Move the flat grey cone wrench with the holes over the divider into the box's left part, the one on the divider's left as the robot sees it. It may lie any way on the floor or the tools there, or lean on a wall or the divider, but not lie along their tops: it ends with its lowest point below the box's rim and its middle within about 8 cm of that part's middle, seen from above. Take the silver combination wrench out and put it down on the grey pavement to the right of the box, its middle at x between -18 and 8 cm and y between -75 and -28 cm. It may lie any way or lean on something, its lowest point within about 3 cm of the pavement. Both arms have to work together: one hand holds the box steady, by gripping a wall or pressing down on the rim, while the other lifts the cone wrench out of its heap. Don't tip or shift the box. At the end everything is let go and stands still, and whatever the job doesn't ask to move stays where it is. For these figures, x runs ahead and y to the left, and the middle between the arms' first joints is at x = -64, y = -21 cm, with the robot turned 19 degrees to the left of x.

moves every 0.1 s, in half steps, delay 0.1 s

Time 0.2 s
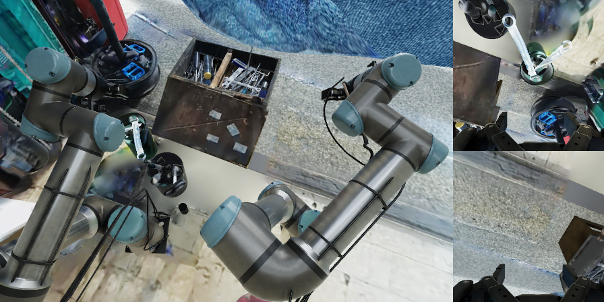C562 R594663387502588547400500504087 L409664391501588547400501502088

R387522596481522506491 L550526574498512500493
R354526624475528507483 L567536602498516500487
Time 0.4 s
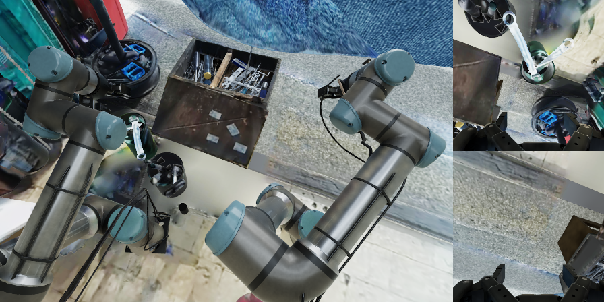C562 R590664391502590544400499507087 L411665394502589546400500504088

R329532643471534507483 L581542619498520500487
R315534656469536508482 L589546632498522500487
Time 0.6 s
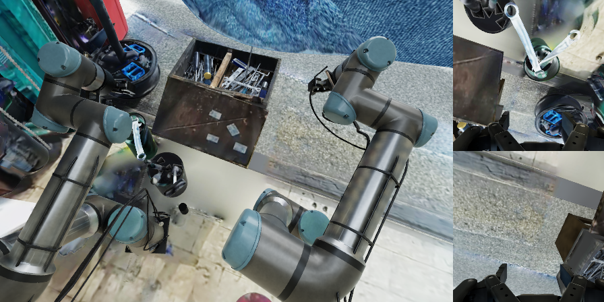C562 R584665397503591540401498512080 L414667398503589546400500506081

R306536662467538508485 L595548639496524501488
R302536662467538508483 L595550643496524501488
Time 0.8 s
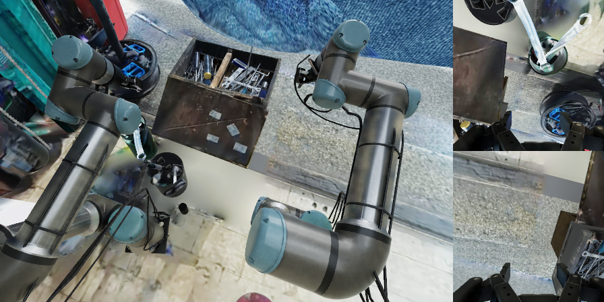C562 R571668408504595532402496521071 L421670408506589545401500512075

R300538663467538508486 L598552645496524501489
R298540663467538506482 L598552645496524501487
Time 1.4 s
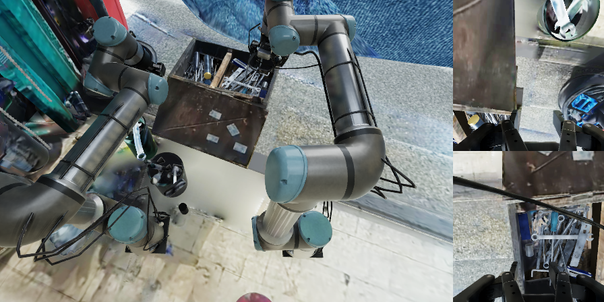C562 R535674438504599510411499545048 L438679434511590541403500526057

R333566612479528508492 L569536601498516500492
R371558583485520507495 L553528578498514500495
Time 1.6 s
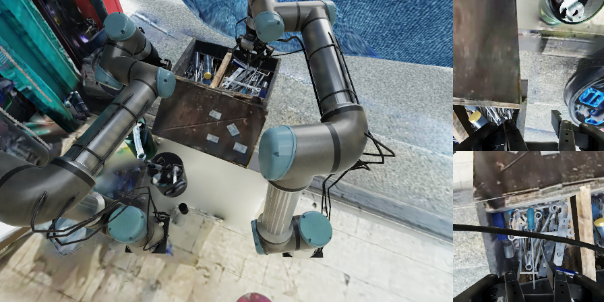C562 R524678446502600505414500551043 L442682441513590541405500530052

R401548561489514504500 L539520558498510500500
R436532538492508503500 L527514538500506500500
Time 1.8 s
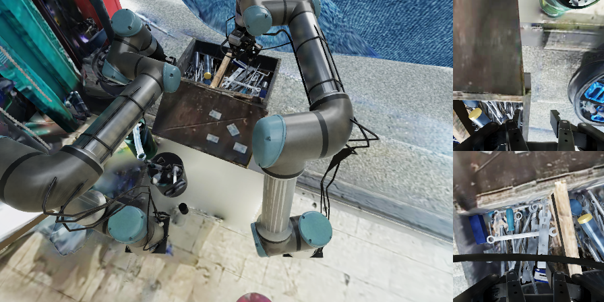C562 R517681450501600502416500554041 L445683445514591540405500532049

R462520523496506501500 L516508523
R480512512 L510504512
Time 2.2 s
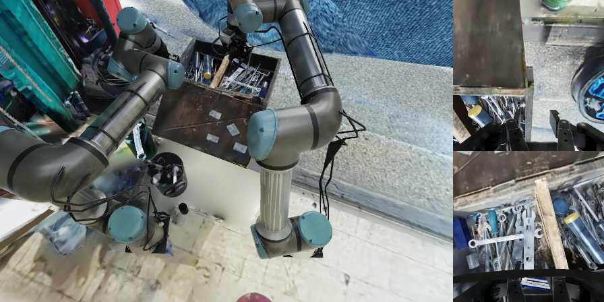C562 R513684453501600500417500556040 L447684448514591540406500533049

hold
hold
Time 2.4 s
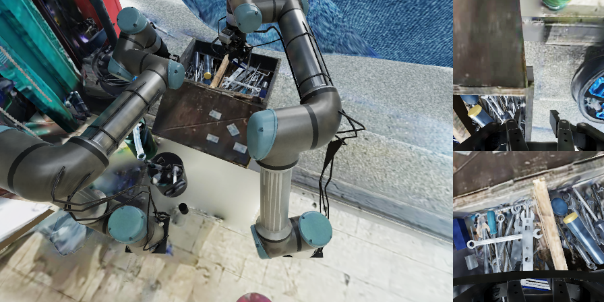C562 R512684453501600500417500556040 L447684448514591540406500534049

hold
hold
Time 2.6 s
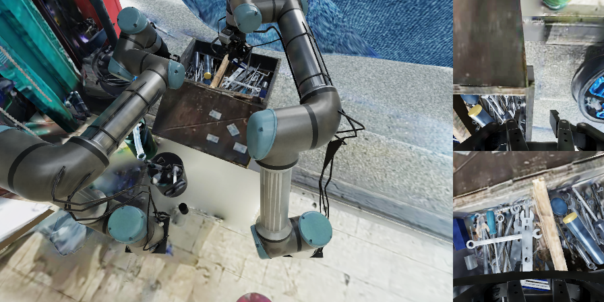C562 R512684453501600500417501556040 L448684448514591540406500534049

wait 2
R501508494 L503512506
R502518489500498502500 L508524511
R502542479 L516546519500502502500
R503562473 L523566524
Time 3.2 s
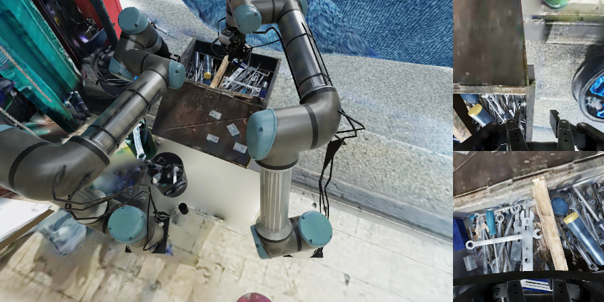C562 R512686453501600500417501556040 L448686449515590540406500534049

R504574475 L523564524
R502578479 L520558521
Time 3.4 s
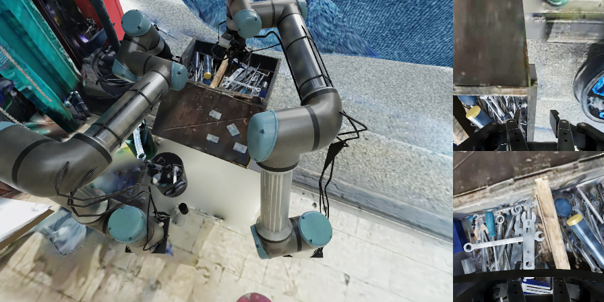C562 R512690451500600500417500556040 L450689451514591540406500534049

R501566486 L513544516498500500491
R502552491 L508532511498500500491
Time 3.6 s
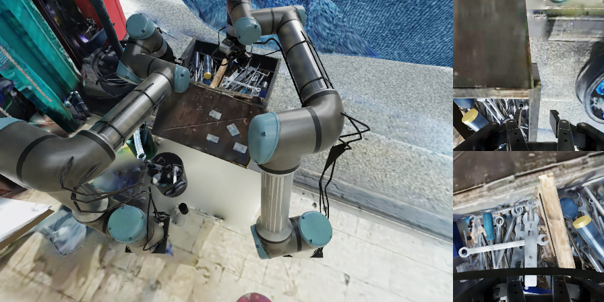C562 R512695450500600500417500556040 L451693452514591540406500535049

R501534494 L503522508498500500460
R501520496 L503516504500500500460
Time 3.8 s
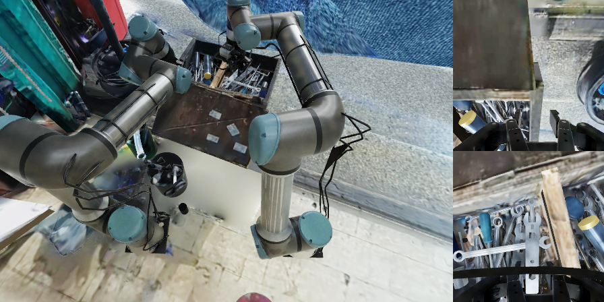C562 R512698450500600500417500556040 L451694453514591540406500535041

R500510498 L502510502500500500460
L500508500500500500461
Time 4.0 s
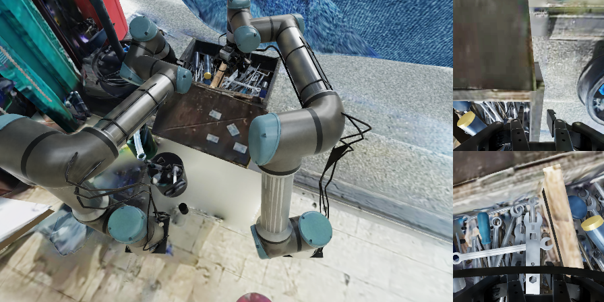C562 R512699449500600500417500556040 L452695453514591540406500535027

L500506500500500500473
L500504498500500500485
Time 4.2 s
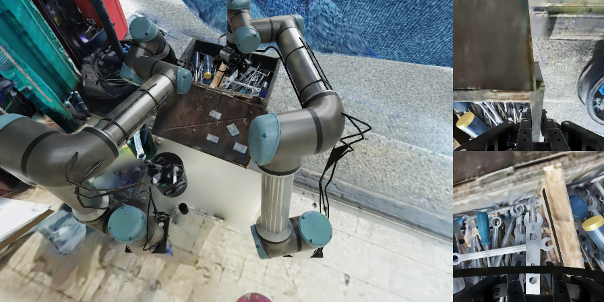C562 R512699449500600500417500556040 L451695453514591540406499535015

L500504498498500500485
L500504498498500500485
L500504498
L500504498
L500504498
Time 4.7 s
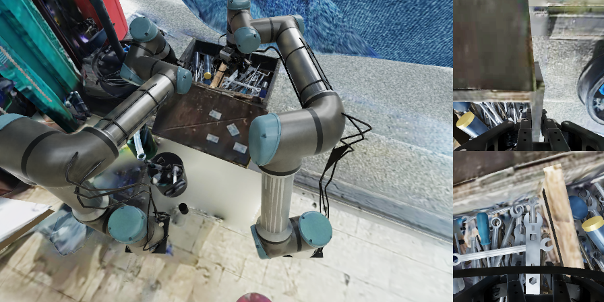C562 R512699449500600500417500556040 L451695453514591540406499535015

L500504498
L500504498
R502504500 L500504498
R502504500 L500504498
R500506500 L500504498
R500508500 L500504498
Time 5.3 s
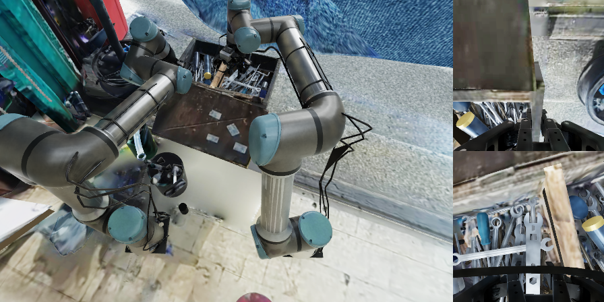C562 R512699449500600500417500556040 L451695453514591540406499535015

R500508500 L500504498
R500508500 L500504498
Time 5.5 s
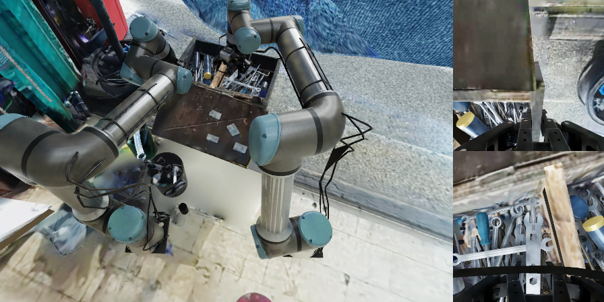C562 R512700449500600500417500556040 L451695453514591540406499535015

R500508500 L500504498
R500508500 L500504498
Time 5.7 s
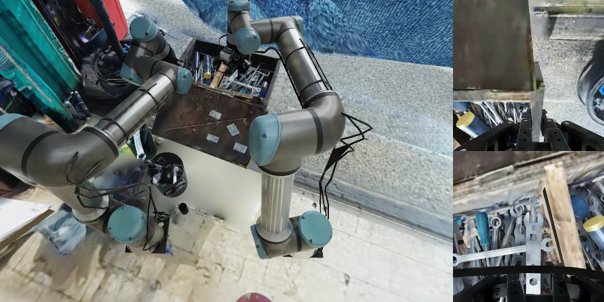C562 R512700449500600500417500556040 L451695453514591540406499535015

R500508500 L500504498
R500508500 L500504498
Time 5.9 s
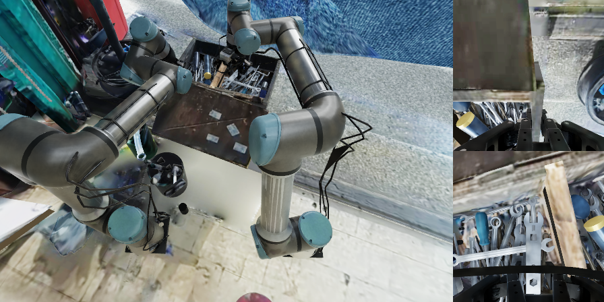C562 R512700449500600500417500556040 L451695453514591540406499535015

R500500500 L500504498
L500504498
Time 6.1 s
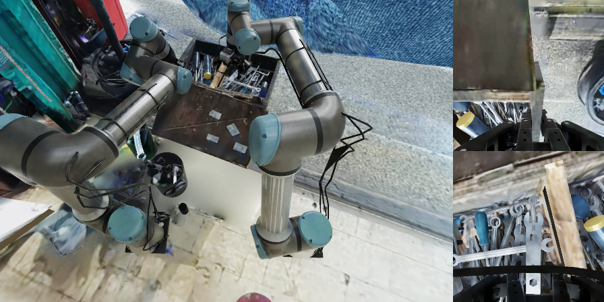C562 R512700449500600500417500556040 L451695453514591540406499535015

R500498500 L500504498
L500504498
R500498500500500500460 L500504498
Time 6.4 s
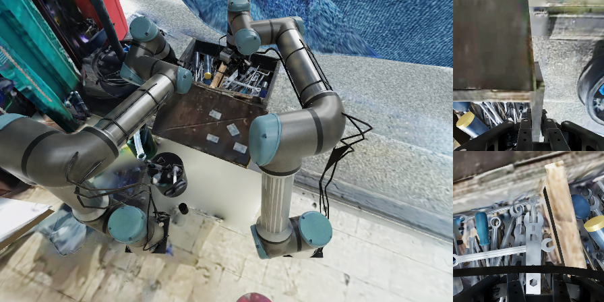C562 R512700449500600500417500556040 L451695453514591540406499535015

R500498500500500500460 L500504498
R500498500500500500460 L500504498
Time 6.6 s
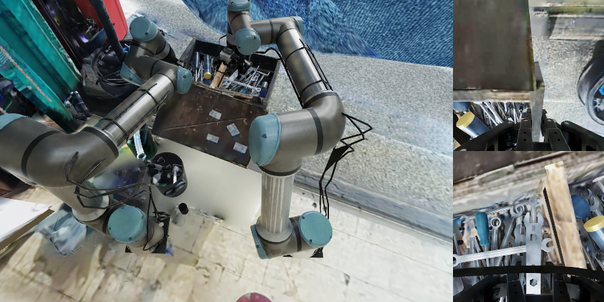C562 R512700449500600500417500556040 L451695453514591540406499535015

L500504498
R500500500500500500470 L500504498
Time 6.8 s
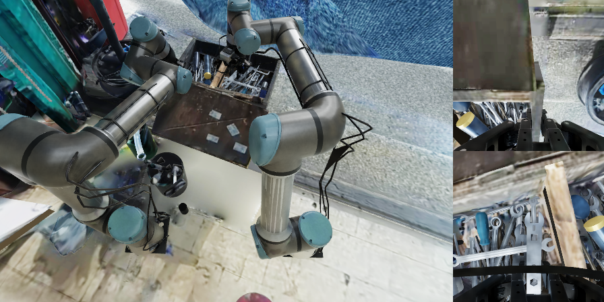C562 R512700449500600500417500556023 L451695453514591540406499535015

R500500500500500500477 L500504498
R500484500500500500477 L500504498
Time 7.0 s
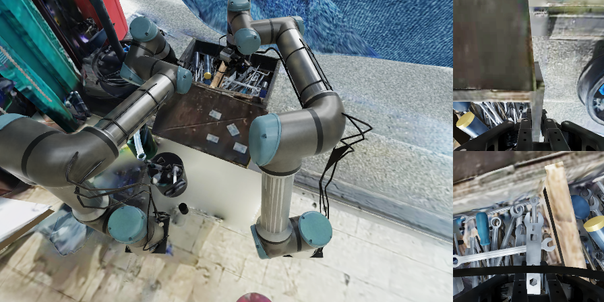C562 R512700449500600500417500556023 L451695453514591540406499535015

R500470500500500500477 L500504498
R500436500 L500504498
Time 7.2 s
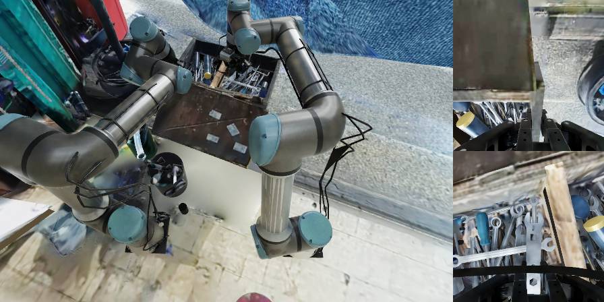C562 R512699449500600500417500556023 L451695453514591540406499535015

R500406502 L500504498
R500402502 L500504498
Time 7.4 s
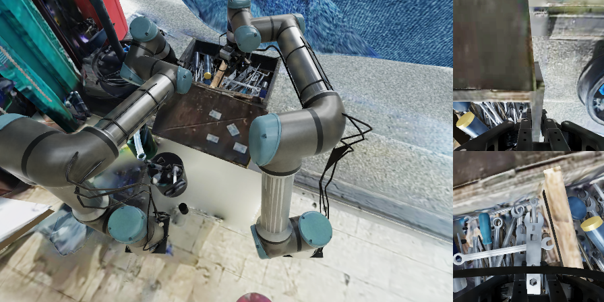C562 R512695449500600500417500556023 L451695453514591540406499535015

R500408500 L500504498
R500436500 L500504498
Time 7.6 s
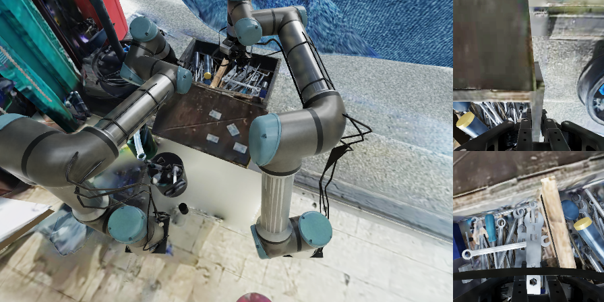C562 R512689449500600500417500556023 L451695453514591540406499535015

R500460500 L500504498
R500480500 L500504498
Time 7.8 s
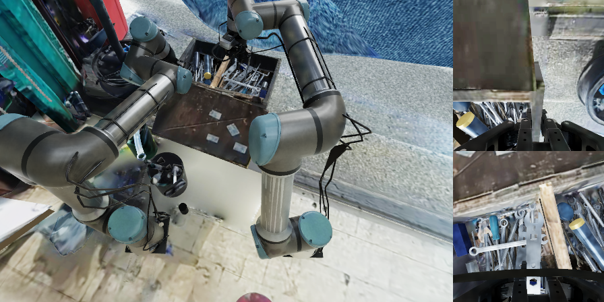C562 R512685449500600500417500556023 L451695453514591540406499535015

R500492500 L500504498
L500504498
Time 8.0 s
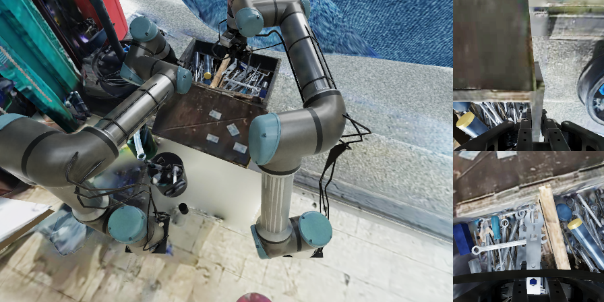C562 R512684449500600500417500556023 L451695453514591540406499535015

L500504498
L500504498
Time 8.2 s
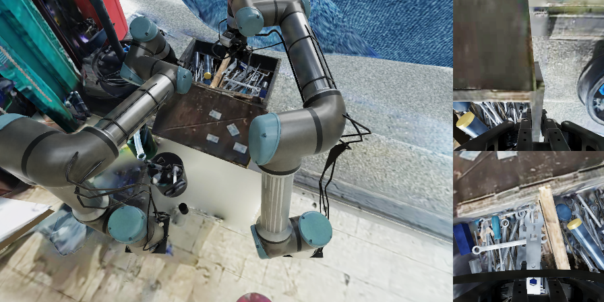C562 R512683449500600500417500556023 L451695453514591540406499535015

L500504498
R491502506502504500490 L500502498500500500529
R484500511502508500490 L500502498500500500529
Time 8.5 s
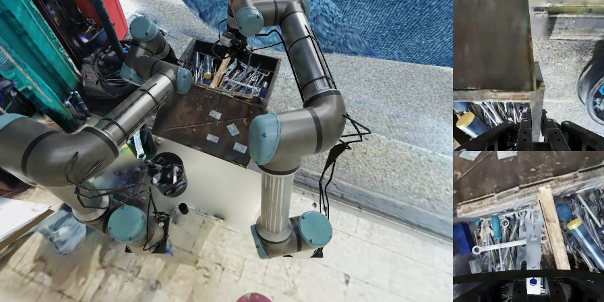C562 R512684449500600500417500556023 L451695453514591540406499535015

R460500528506522499490 L500498498500500500529
R440498541510534498490 L500496498500500500529
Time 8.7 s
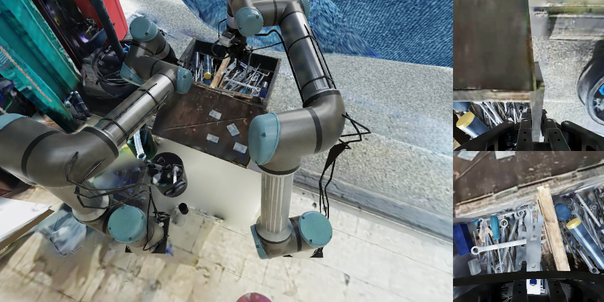C562 R512684450500600501418500557023 L452695453514591540406499535019

R410498561514550497490 L494474491500500500523
R388498575518562497490 L489454482500498498509
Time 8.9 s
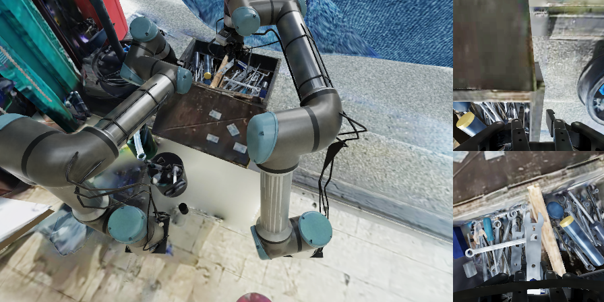C562 R509684452500600502421499562023 L452695453514591540406499535041

R370502587522576496490 L458426461500498498505
R359504595524586496490 L428408442500498498505
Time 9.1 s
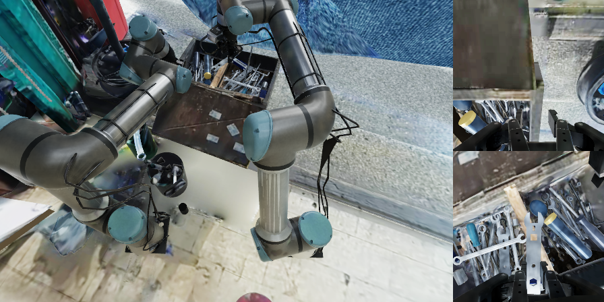C562 R501684458502600506432497573023 L451692452514591540406500535045

R370528587520576496490 L391408424500498498506
R383550574516562497490 L364414413500500500505
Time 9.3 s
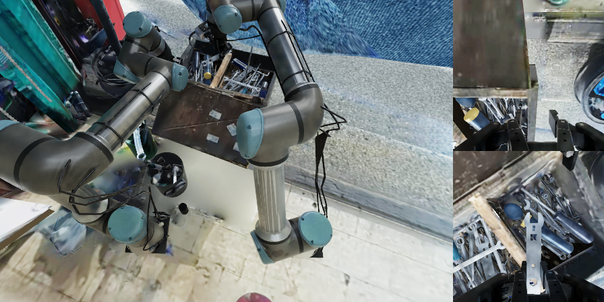C562 R494684462504599510443494582023 L448688449515591540406500534047

R416560552512540498490 L351424409
R443562533508524499490 L345434408
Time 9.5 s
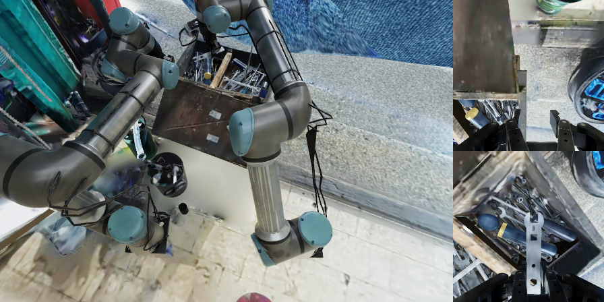C562 R486687468507599513457491590023 L438681443515591540406500534051

R467548518504512499490 L368448423
R481536510502506500490 L393460436
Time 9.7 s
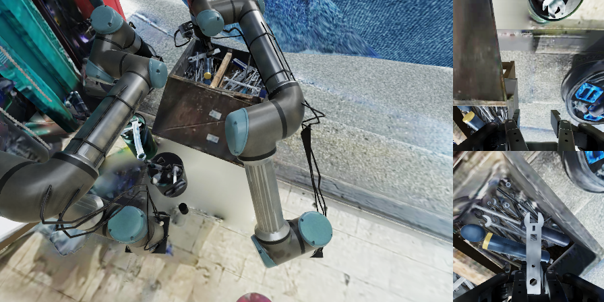C562 R482691470507599514461490591023 L429677438515591540406500535051

R491526504500502500514 L427474456
R496518501500500500511 L454486472
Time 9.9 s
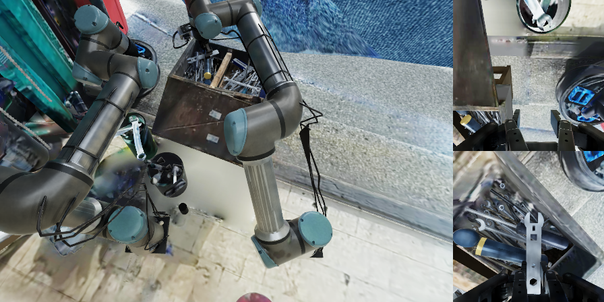C562 R482692470507599514462490592023 L424675435515591540406500535051

R498512500500500500511 L474494482
R498508500500500500511 L486498490
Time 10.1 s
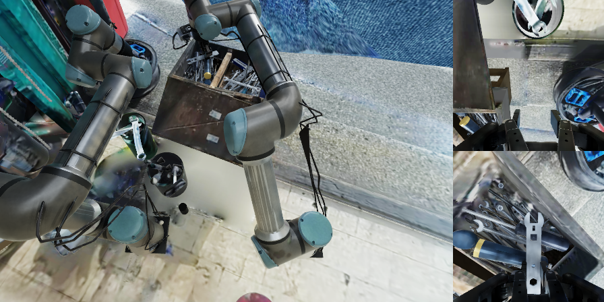C562 R482694470507599514462490592024 L421674433515591540406500535051

R498504500500500500509 L493500493
R500500498 L495500495
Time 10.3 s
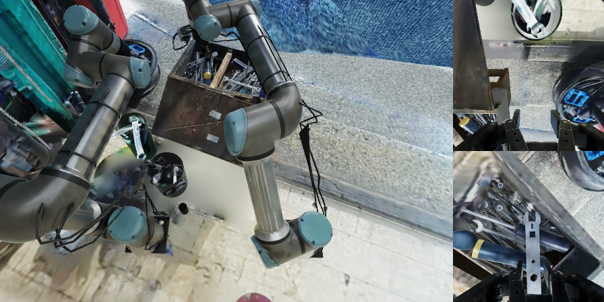C562 R481694470507599514462490592034 L420674433515591540406500535051

R500500498 L497502496
hold
